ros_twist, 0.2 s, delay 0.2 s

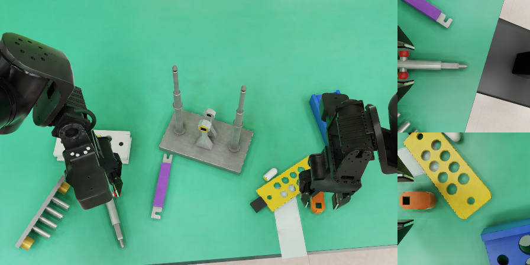R 419 -194 33, -17 3 -99, -12 -99 -1, 48. L 444 214 62, -25 -8 -96, -32 95 0, 37. Camera 150 52 831, 47 -2 -88, -5 -100 0

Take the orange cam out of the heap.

right_twist: {linear: {x: -0.002, y: -0.001, z: -0.005}, angular: {x: 0.00, y: 0.00, z: -0.01}}
right_gripper: {position: 0.005}
left_twist: {linear: {x: 0.000, y: 0.000, z: 0.000}, angular: {x: 0.00, y: 0.00, z: 0.00}}
left_gripper: {position: 0.037}
